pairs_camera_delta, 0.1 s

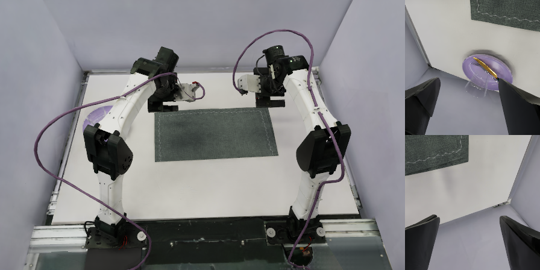R 258 -158 972, -5 12 99, -4 -99 12, 81. L -174 -133 959, -5 15 99, 5 99 -14, 81. Camera 967, 1 -51 -86

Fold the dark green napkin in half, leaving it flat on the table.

R: position x=-3 y=-3 z=-8 rotation rx=+2.0 ry=+0.5 rz=-0.3 grip=+1 | L: position x=+4 y=-6 z=-8 rotation rx=+2.7 ry=+0.2 rz=-0.6 grip=+1
